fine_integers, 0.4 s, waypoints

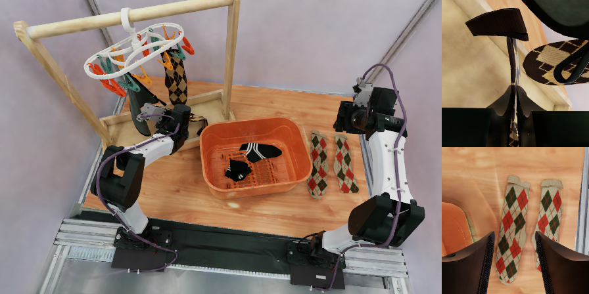R 408 -367 231, 70 0 -72, 0 -100 0, 50. L 465 270 129, 76 53 -38, 63 -44 64, 5. Camera -118 36 944, 49 2 -87, 8 -100 2
40844,-36699,23115,-29099,-46,-11785,4993,46466,27026,12940,19600,16117,16928,483

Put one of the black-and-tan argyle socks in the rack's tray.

40847,-36700,23125,-29099,-50,-11789,5126,44702,29202,7860,17664,19099,12630,0
